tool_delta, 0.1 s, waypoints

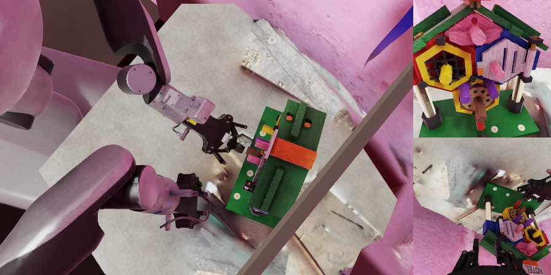R -13 1080 79, 38 92 -1, 4 0 100, 25. L 65 1287 208, 79 41 -46, -51 2 -86, 0. Camera 1343, 0 98 18, 100 0 0

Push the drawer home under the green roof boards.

R500500500500501500502 L495501506500500500501
